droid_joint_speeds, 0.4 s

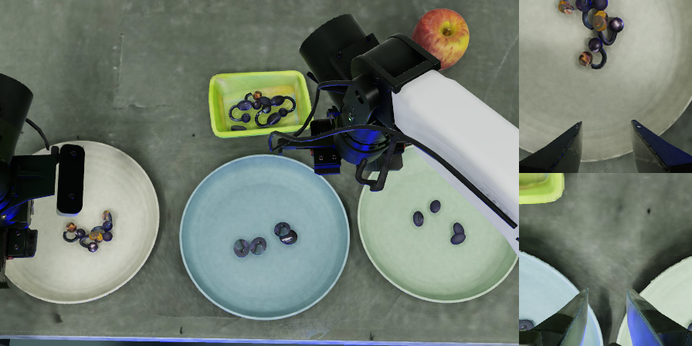R joints 33 112 88 -61 1 27, 329 -95 63, 6 3 -100, 10 -100 -2, 24. L joints -10 84 58 -63 -1 76, 240 263 76, -1 0 -100, -100 -6 1, 30. Camera 26 6 866, 34 0 -94, 3 -100 1

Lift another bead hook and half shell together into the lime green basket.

[-0.35, -0.50, -0.62, -0.03, -0.02, -0.10, 0.73, -0.21, 0.15, 0.07, 0.06, -0.01, 0.26, 0.67]
